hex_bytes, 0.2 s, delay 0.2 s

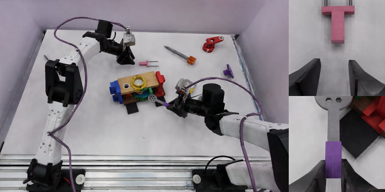R 130 647 288, -81 42 41, 46 2 89, 15. L -36 660 548, 88 46 8, 8 1 -100, 30. Camera 704, 3 89 46, 100 -3 0

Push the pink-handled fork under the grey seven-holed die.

8217FF841800800800FFF8077FF800800800800A7D
